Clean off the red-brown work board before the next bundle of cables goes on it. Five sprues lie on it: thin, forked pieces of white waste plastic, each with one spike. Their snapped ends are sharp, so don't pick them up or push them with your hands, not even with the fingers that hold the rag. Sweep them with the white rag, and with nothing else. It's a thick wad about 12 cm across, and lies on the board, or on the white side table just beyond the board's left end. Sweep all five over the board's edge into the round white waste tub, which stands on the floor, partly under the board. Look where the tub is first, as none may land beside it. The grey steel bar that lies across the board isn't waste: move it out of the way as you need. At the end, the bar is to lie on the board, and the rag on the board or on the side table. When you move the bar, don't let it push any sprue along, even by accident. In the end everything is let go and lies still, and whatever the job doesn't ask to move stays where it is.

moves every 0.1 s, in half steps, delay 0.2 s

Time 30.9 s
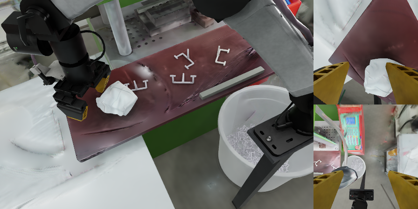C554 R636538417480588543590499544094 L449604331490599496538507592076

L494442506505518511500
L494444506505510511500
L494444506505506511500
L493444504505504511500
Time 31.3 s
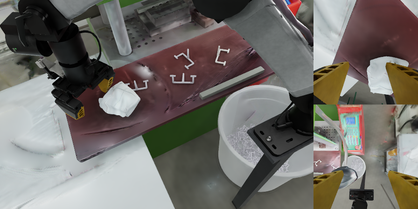C554 R636538417480588543590499544094 L450603331491600499553506584076

L493446504504502511500
L492456502503502510500
L496474501502500506500
L501496502
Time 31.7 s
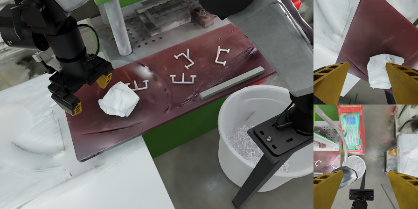C554 R636538417480588543590499544094 L450598332488599501555506584076

L504508499
L504508499
L504508499
L502508499
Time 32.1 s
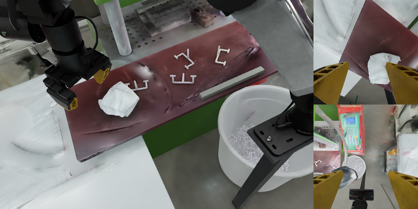C554 R636538417480588543590499544094 L450595332486599501555506583076

L502508499
L502508499
L502508499
L502506499
L502506499
L502506499
L502506499
L502506499
L502506499
L502506499
L502506499
L508504500497510499500
L515502500496520499500
L523500499496532499500
L525490501494542502500
L521476502494548508500
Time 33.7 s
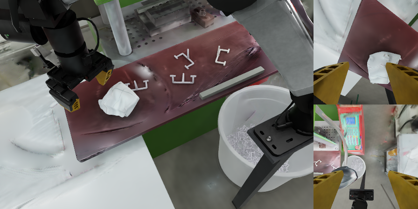C554 R636538417480588543590499544094 L451597332489599501558506581076

L518462505495552512500
L521460506495554512500
L521466506495554510500
L523472507494554508500
